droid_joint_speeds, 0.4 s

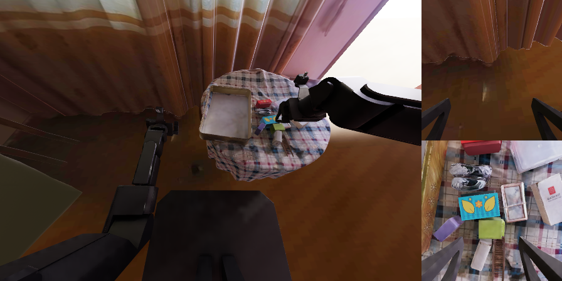R joints -66 56 82 -126 -77 -65 65, 502 -251 86, 33 2 -94, 7 -100 0, 67. L joints 7 -8 -1 87 1 1 -34, 616 265 -82, 86 8 -51, 1 -99 -14, 99. Torso joints 240. Base. Camera 219 28 418, 50 0 -87, 0 -100 0

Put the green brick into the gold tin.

[0.07, 0.00, 0.00, 0.02, 0.00, -0.02, -0.06, 0.32, 0.00, 0.00, 0.00, 0.00, 0.00, 0.00, 0.00, 0.01, 0.000, 0.000, 0.000, 0.000]
